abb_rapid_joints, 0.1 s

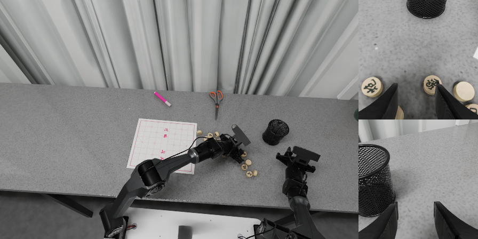R joints -20 64 -22 5 -14 -5, 304 -427 93, 86 -33 -40, -36 -93 0, 38. L joints -57 124 -105 -2 28 2, 327 -202 57, 39 -62 -68, -85 -53 -1, 37. Camera -116 43 905, 56 3 -82, 6 -100 0
T_ROB_R: MoveAbsJ [-20.3,64.4,-22.2,4.5,-13.7,-5.4], vmax, fine, tool0;
T_ROB_R: g_MoveTo 37.8;
T_ROB_L: MoveAbsJ [-57.0,123.7,-105.4,-1.9,27.5,1.9], vmax, fine, tool0;
T_ROB_L: g_MoveTo 36.7;

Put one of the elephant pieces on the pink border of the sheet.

T_ROB_R: MoveAbsJ [-20.9,65.7,-21.4,5.2,-14.9,-5.9], vmax, fine, tool0;
T_ROB_R: g_MoveTo 36.5;
T_ROB_L: MoveAbsJ [-58.2,123.5,-107.2,-2.5,25.1,2.1], vmax, fine, tool0;
T_ROB_L: g_MoveTo 35.7;
